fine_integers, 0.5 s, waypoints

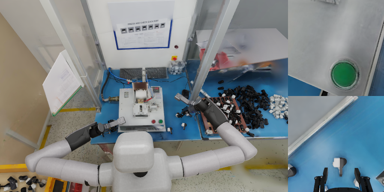R 421 -323 66, 30 28 -91, 69 -73 0, 59. L 386 185 27, 47 -27 -84, -87 -29 -40, 47. Camera -136 -25 1158, 56 -2 -83, -8 -100 -3
42145,-32327,6624,-27235,-10813,-5862,5857,38570,18520,2663,-23009,18190,-8541,4705

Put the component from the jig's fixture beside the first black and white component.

42146,-32330,6625,-27240,-10808,-5848,5712,38714,18727,2750,-22982,18167,-8520,4731
